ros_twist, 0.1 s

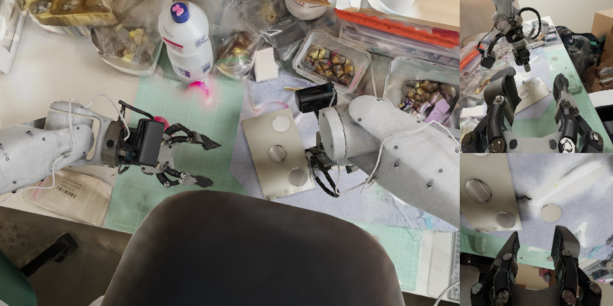R 378 -139 57, 0 0 -100, 42 -91 0, 50. L 311 68 173, 0 -100 1, -98 0 -18, 50. Camera 150 4 1100, 19 4 -98, 20 -98 0

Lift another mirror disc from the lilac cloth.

right_twist: {linear: {x: 0.014, y: -0.018, z: -0.004}, angular: {x: 0.00, y: 0.00, z: 0.00}}
right_gripper: {position: 0.050}
left_twist: {linear: {x: 0.000, y: 0.000, z: 0.000}, angular: {x: 0.00, y: 0.00, z: 0.00}}
left_gripper: {position: 0.050}
